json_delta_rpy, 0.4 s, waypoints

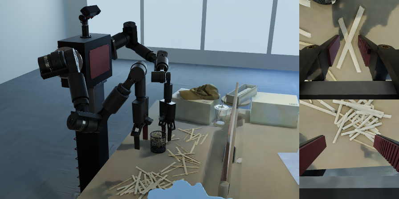R 446 -434 181, 0 2 -100, -1 -100 -2, 86. L 441 -32 28, -1 -2 -100, -89 46 0, 36. Camera 943 -1675 885, -32 88 -34, 94 35 0

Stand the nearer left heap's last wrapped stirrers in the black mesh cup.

{"right": {"position": {"x": 0.1, "y": -0.1, "z": 0.0}}, "left": {"position": {"x": -0.2, "y": 1.3, "z": -3.9}, "rotation": {"roll": 0.3, "pitch": 0.0, "yaw": -1.0}, "grip": 0.44}}
